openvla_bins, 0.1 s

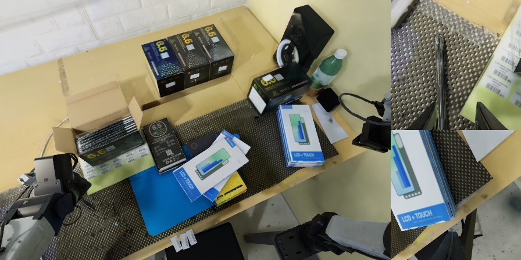R 444 31 592, -12 22 97, 93 36 4, 0. L -355 169 614, -42 11 90, 56 -75 35, 32. Camera 701, 0 -45 -90

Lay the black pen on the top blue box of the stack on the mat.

128 128 128 128 128 128 0 128 129 129 127 127 128 82
